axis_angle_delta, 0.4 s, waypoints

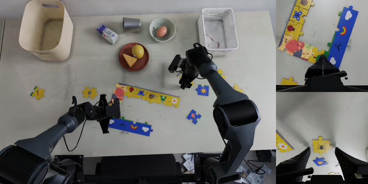R 392 -241 21, -10 -15 -98, 85 -53 -1, 76. L 228 119 15, 5 -35 -94, -100 -9 -1, 0. Camera 156 7 834, 21 -1 -98, -1 -100 0

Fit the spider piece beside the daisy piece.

right position: 0.0 0.0 -0.9; rotation: 0.87 0.49 -0.04 0.4; gripper: 7.6
left position: -0.3 0.2 -0.4; rotation: 0.62 0.71 -0.32 1.4
